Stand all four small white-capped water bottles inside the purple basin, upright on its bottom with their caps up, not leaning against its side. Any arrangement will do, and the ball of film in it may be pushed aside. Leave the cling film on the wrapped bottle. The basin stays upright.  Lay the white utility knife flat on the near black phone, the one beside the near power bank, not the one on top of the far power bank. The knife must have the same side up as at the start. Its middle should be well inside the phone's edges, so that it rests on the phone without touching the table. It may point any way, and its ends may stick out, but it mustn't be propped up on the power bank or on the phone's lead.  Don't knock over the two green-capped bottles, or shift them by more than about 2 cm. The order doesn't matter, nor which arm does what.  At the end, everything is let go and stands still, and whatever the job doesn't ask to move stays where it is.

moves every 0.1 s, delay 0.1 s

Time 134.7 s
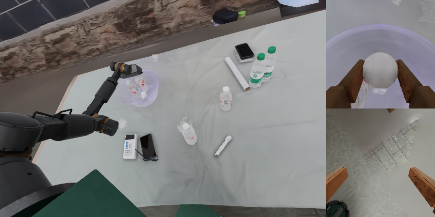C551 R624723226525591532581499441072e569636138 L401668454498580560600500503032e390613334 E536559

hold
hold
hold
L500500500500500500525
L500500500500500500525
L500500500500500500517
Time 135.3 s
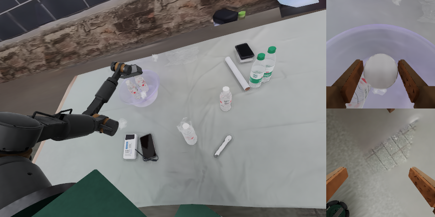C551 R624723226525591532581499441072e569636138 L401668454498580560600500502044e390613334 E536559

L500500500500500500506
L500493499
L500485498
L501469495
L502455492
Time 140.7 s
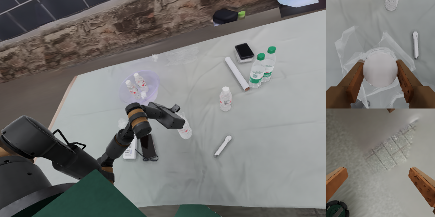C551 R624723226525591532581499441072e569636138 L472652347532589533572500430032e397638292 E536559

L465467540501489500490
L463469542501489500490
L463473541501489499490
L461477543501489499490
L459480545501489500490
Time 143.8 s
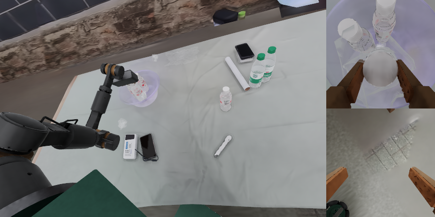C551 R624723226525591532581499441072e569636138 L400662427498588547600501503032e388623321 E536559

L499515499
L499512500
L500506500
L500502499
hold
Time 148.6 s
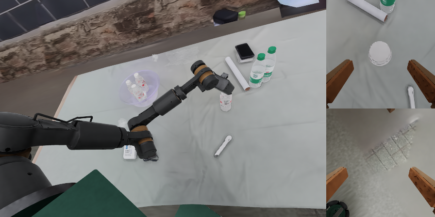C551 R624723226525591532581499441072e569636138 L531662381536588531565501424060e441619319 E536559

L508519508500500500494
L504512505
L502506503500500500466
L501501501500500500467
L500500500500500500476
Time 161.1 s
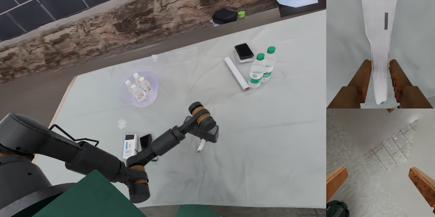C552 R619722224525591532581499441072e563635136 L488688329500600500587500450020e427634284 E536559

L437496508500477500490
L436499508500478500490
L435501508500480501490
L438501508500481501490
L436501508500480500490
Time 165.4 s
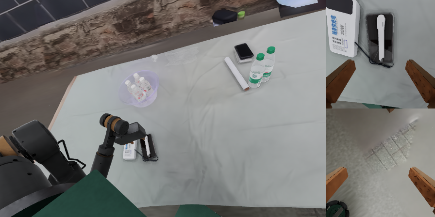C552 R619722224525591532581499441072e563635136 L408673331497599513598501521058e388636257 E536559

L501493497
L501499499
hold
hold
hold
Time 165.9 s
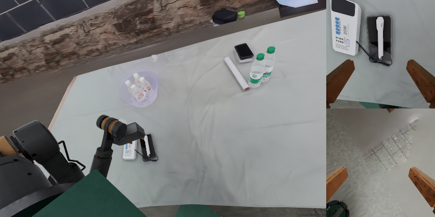C552 R619722224525591532581499441072e563635136 L409670330497599516598500521060e388636255 E536559

hold
hold
hold
hold
hold
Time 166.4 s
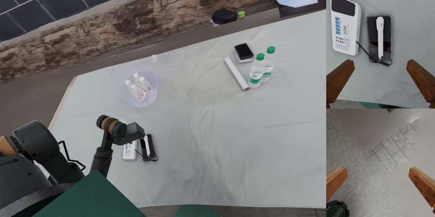C552 R619722224525591532581499441072e563635136 L409670330497599515598500521060e388636255 E536559

hold
hold
hold
hold
hold
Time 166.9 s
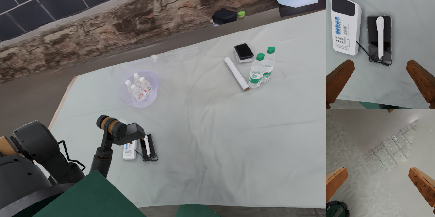C552 R619722224525591532581499441072e563635136 L409670330497599515598500521060e388636255 E536559

done
